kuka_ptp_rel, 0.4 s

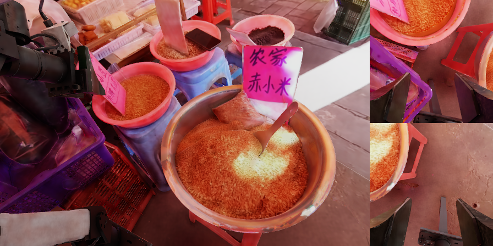R joints 11 73 82 -62 -4 4, 283 -240 747, 56 18 -81, 18 -98 -10, 66. L joints 32 74 81 -59 13 9, 274 443 744, 62 12 -78, 29 -95 8, 65. Camera 67 -2 1057, 47 41 -78, 42 -88 -20

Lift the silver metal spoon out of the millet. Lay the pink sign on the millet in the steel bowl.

R: PTP_REL {A1 14.34, A2 1.02, A3 -15.79, A4 29.62, A5 1.89, A6 10.96}
R: GRIP(65.0)
L: PTP_REL {A1 10.19, A2 -0.08, A3 -17.98, A4 32.16, A5 3.45, A6 -9.59}
L: GRIP(65.5)
